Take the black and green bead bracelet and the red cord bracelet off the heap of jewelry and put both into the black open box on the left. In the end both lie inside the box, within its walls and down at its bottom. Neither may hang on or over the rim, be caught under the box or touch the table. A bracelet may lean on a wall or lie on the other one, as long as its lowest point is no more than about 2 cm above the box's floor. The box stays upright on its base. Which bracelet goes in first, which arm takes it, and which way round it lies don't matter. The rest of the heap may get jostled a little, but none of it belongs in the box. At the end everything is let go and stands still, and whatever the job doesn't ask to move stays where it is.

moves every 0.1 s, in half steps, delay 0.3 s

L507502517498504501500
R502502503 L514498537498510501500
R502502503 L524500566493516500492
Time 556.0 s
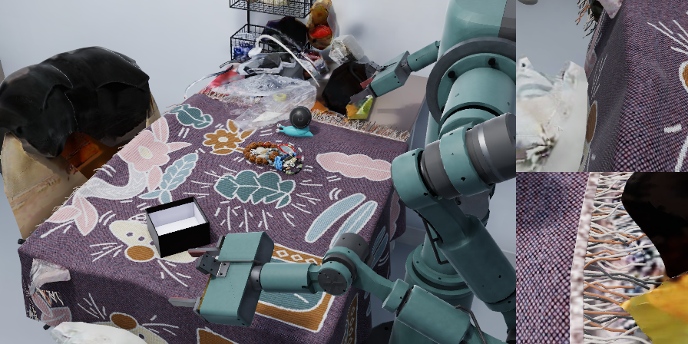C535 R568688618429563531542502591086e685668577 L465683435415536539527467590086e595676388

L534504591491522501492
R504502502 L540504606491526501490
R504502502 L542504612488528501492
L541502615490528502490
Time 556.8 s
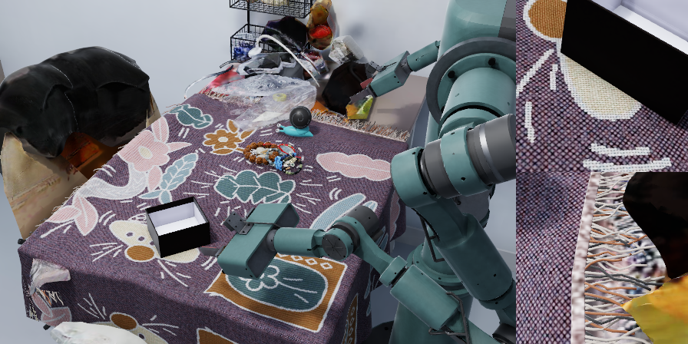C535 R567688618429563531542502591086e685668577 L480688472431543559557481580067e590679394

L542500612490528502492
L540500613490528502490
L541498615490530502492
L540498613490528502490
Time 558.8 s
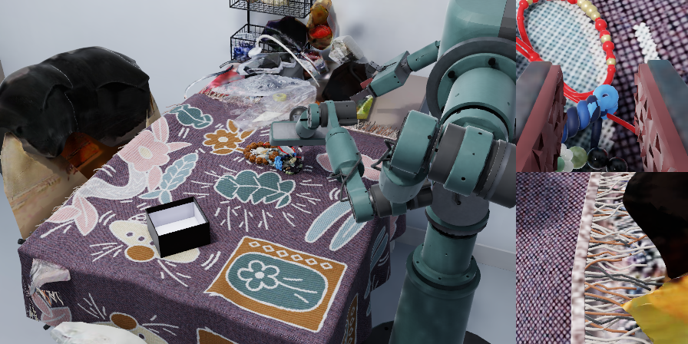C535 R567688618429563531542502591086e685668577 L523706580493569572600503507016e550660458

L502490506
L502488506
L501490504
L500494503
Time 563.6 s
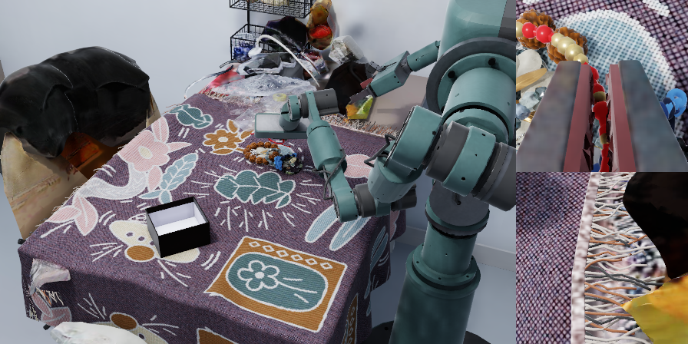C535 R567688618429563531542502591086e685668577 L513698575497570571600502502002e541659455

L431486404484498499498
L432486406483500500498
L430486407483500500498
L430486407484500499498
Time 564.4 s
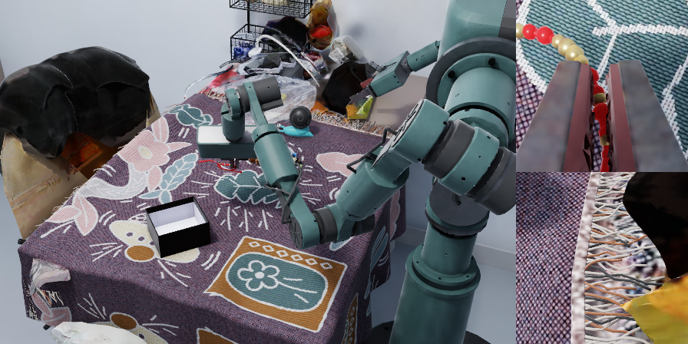C535 R567688618429563531542502591086e685668577 L483693533498586551600501502002e522661441

L435504414493498500498
L442512424
L459512445
L474510462
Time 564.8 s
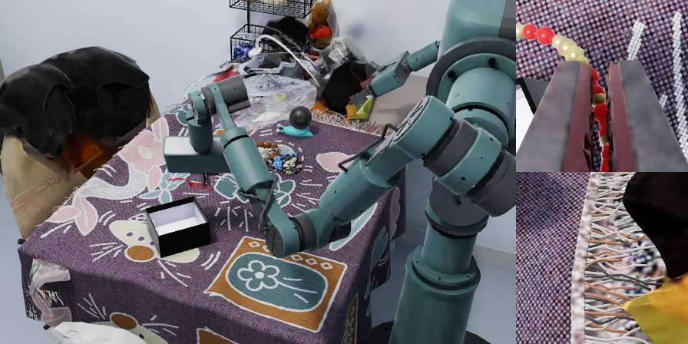C535 R567688618429563531542502591086e685668577 L467691511498591542600501502002e512659432

L489504484
hold
hold
hold
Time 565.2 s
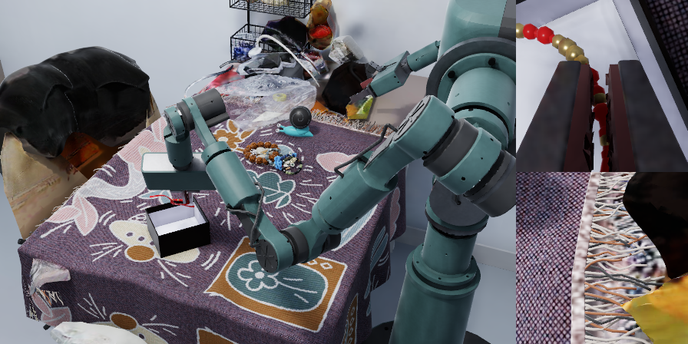C535 R567688618429563531542502591086e685668577 L461693502499591542600501502002e509659426

L500512500
L500528500
L500546500
L501560502
L502554499
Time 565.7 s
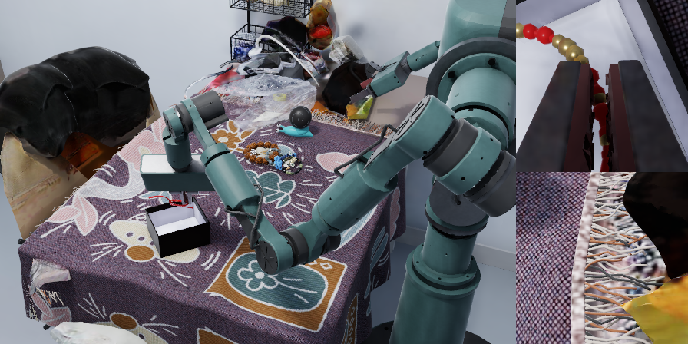C535 R567688618429563531542502591086e685668577 L460695503498591542600501502002e510660425

L502542499
L500532500
L500524500
L500510500500500500514
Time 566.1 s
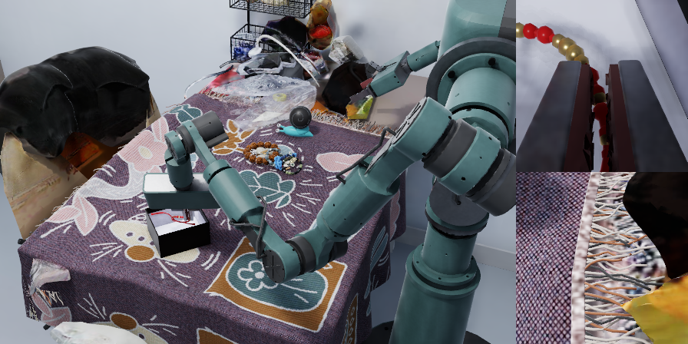C535 R567688618429563531542502591086e685668577 L461706503499591542600500502002e512662424

L500500500500500500510
hold
hold
hold
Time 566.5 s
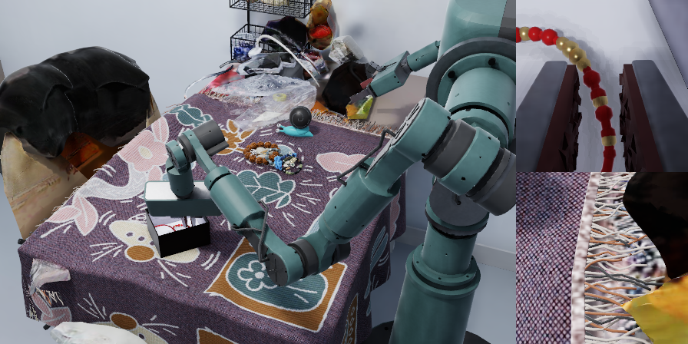C535 R567688618429563531542502591086e685668577 L461710503499591542600500502011e513663423

hold
L499482498
L500464500
L502434503
L502410503
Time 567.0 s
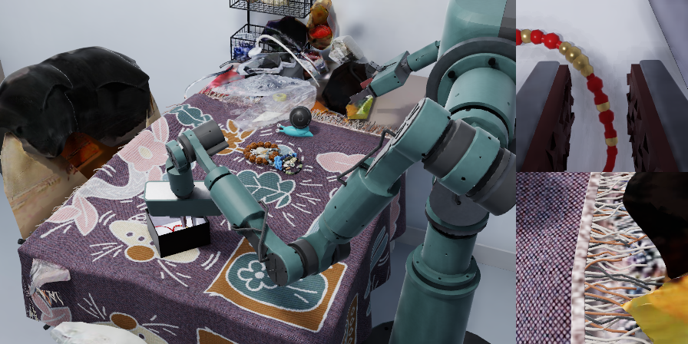C535 R567688618429563531542502591086e685668577 L461709503499591542600501502013e513663423

L534432535502510503500
L567464565502520503500
L583490576501522502500
L585502580502520503500
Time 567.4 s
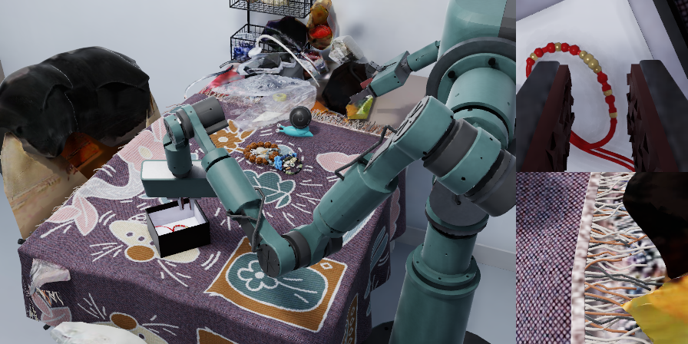C535 R567688618429563531542502591086e685668577 L461695504498591542600502501013e511660426

L589508582502520503500
L588508580502522503500
L588506580502522503500
L586506581502522503500
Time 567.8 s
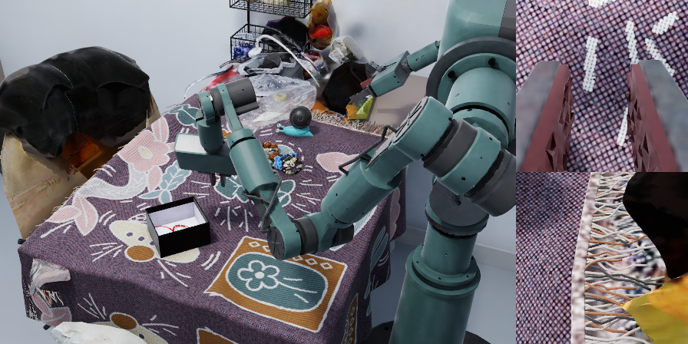C535 R567688618429563531542502591086e685668577 L479693520503590543599504485013e515659435

L586508581502522503500
L585506580502522503500
L588512580502522503500
L587516579502520503500
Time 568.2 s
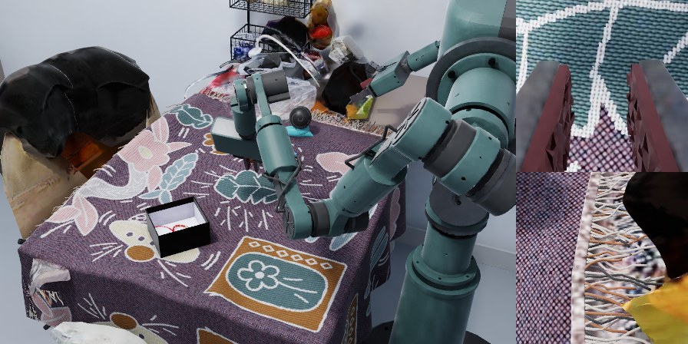C535 R567688618429563531542502591086e685668577 L498695538508590544595506469013e521658444

L575528569501512502500
L564538560
L546530541
L526524523
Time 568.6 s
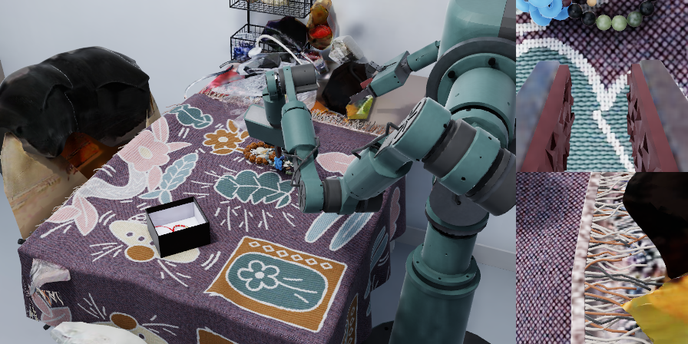C535 R567688618429563531542502591086e685668577 L516699555513589543589509456013e528653455

L514512512e521500510
L505502504e515504504
hold
hold
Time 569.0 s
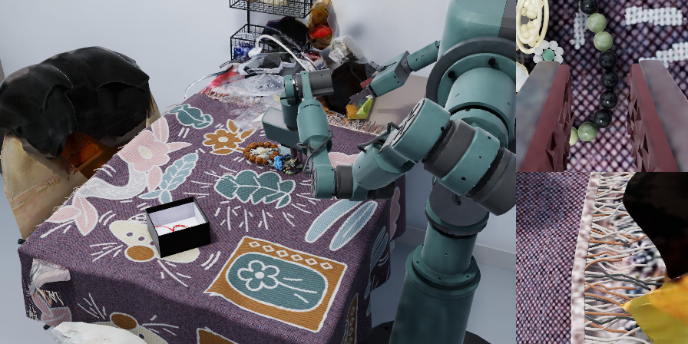C535 R567688618429563531542502591086e685668577 L524705562513589543589509455013e533651460

hold
L502512503500494500500
L502524506500490500500
L503534508500490500500
L506540508500490500500
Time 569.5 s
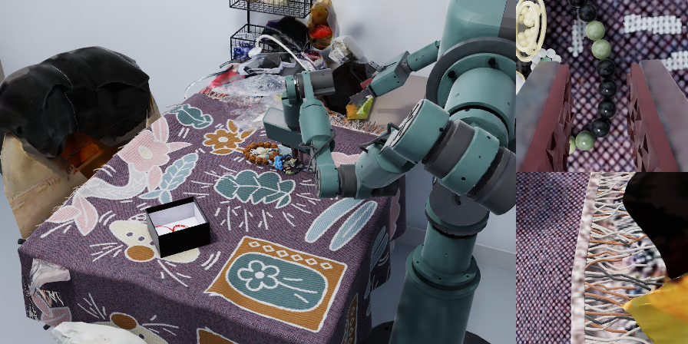C535 R567688618429563531542502591086e685668577 L525706563512589543589509456013e535651461

L503530505
L502522503e516504501
L501516502e514504502
L503510500
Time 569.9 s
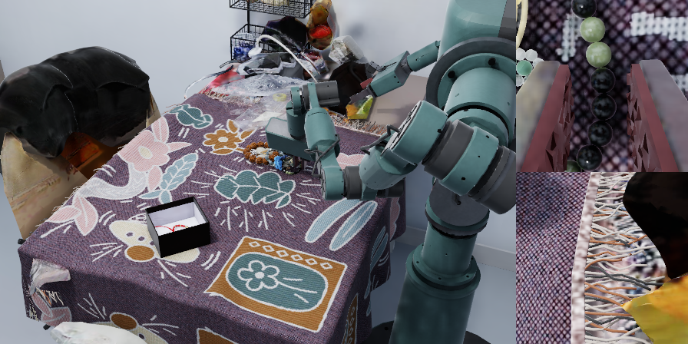C535 R567688618429563531542502591086e685668577 L525713564509589544592509462013e537652461

L500506500500500500487
L500502500500500500487
L500502500500500500495
L500500500500500500495
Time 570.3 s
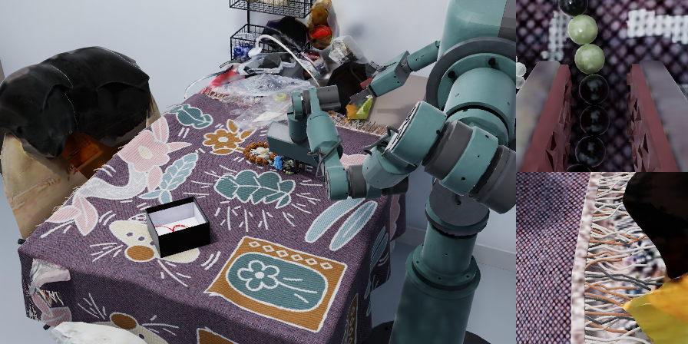C535 R567688618429563531542502591086e685668577 L526715565509589544592509462006e539652462

L500500500500500500495
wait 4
L499482498
L498464497
L485442486
L477422477
L451442454499478498495
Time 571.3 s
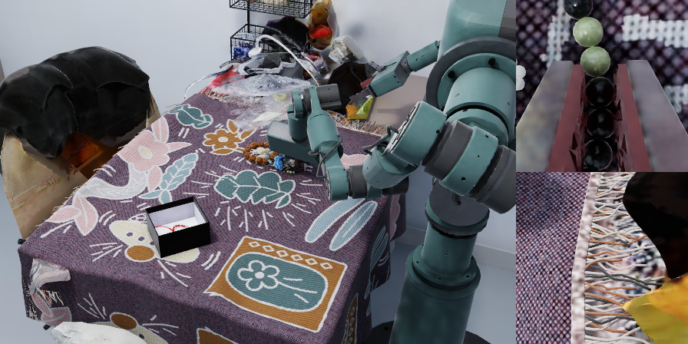C535 R567688618429563531542502591086e685668577 L526713565509589544592509462006e539652461

L427466434497458500495
L419482422496456501495
L417490419494458499495
L415488420496458498495
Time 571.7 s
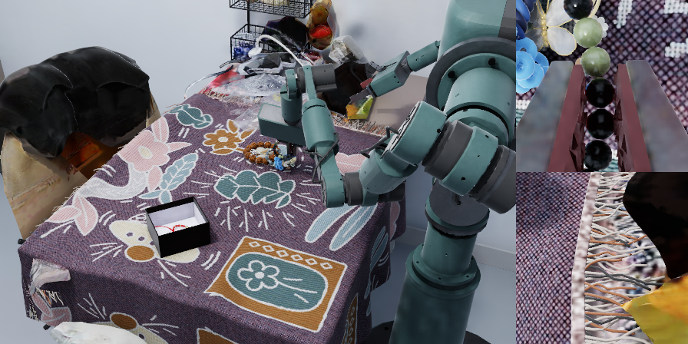C535 R567688618429563531542502591086e685668577 L518699558505589545596509472006e537655458

L417488419496458498495
L417488419494458499495
L416488422496458501495
L417488419497456500495e494506487
